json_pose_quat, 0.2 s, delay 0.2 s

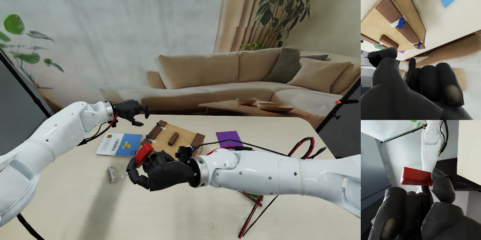R 318 114 314, 35 88 -31, 47 -45 -76, 18, tips 0 -135 190, -2 -163 187, -20 -127 109, -5 -129 101, 11 -125 93. L 607 159 189, -20 -68 -71, 96 -28 0, 33, tips -27 115 191, -28 157 186, -33 122 110, -15 126 104, -3 128 97. Camera 82 -11 704, 72 1 -70, 0 -100 -1
{"right": {"position": [0.318, 0.114, 0.314], "rotation": [0.512, -0.803, -0.109, -0.286], "gripper": 0.018, "thumb": [0.000, -0.135, 0.190], "index": [-0.002, -0.163, 0.187], "middle": [-0.020, -0.127, 0.109], "ring": [-0.005, -0.129, 0.101], "little": [0.011, -0.125, 0.093]}, "left": {"position": [0.607, 0.159, 0.189], "rotation": [0.231, 0.739, 0.554, -0.306], "gripper": 0.033, "thumb": [-0.027, 0.115, 0.191], "index": [-0.028, 0.157, 0.186], "middle": [-0.033, 0.122, 0.110], "ring": [-0.015, 0.126, 0.104], "little": [-0.003, 0.128, 0.097]}}

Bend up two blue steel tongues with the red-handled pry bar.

{"right": {"position": [0.322, 0.112, 0.317], "rotation": [0.511, -0.802, -0.112, -0.289], "gripper": 0.000, "thumb": [-0.001, -0.135, 0.190], "index": [-0.003, -0.164, 0.187]}, "left": {"rotation": [0.231, 0.739, 0.554, -0.305], "gripper": 0.036, "index": [-0.027, 0.156, 0.186]}}
